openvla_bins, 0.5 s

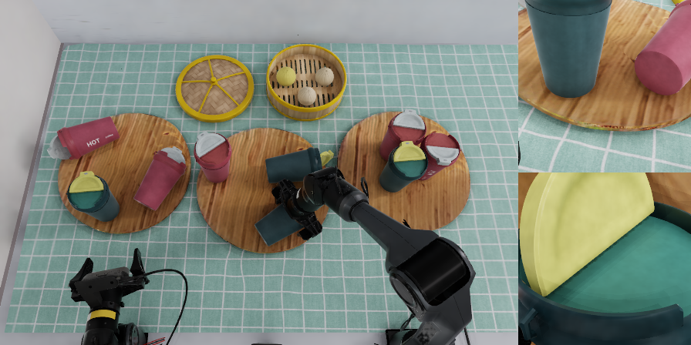R 77 104 952, -17 37 91, 55 81 -23, 86. L -317 190 863, -13 -68 72, 98 -19 0, 100. Camera 969, -1 -39 -92

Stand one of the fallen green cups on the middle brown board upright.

122 119 108 137 119 120 169 128 128 128 128 128 128 255
